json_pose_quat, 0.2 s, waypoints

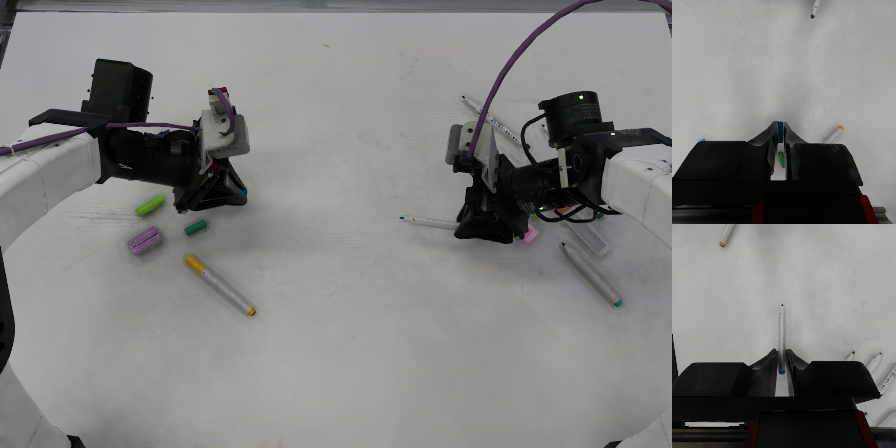R 330 -157 76, 8 76 -65, 97 -19 -11, 11. L 370 137 80, 11 -82 -57, -98 -17 7, 11. Camera 4 1 802, 41 1 -91, 1 -100 -1
{"right": {"position": [0.330, -0.157, 0.076], "rotation": [0.302, -0.717, -0.558, -0.289], "gripper": 0.011}, "left": {"position": [0.370, 0.137, 0.080], "rotation": [0.322, 0.689, -0.556, 0.336], "gripper": 0.011}}

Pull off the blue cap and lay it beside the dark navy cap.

{"right": {"position": [0.324, -0.192, 0.067], "rotation": [0.248, -0.769, -0.471, -0.353], "gripper": 0.000}, "left": {"position": [0.380, 0.178, 0.075], "rotation": [0.307, 0.717, -0.511, 0.361], "gripper": 0.000}}
